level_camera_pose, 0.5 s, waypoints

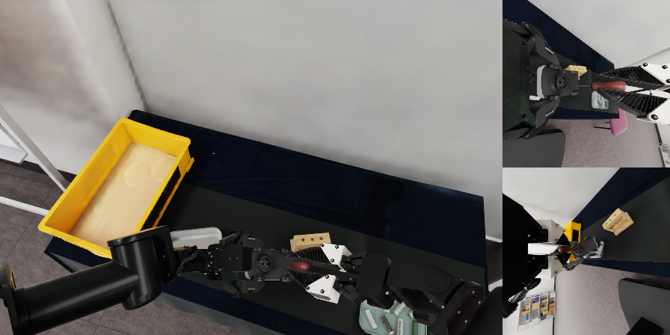R 89 772 237, -70 63 34, -40 5 -92, 21. L 34 868 268, 71 68 17, -1 25 -97, 76. Camera 1058, 0 84 53, 100 0 0
R522693309430563534460505408021 L508717317571568517499525403076

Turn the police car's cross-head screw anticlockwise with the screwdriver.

R522693309428564528474513404000 L509717317572568517499525403036
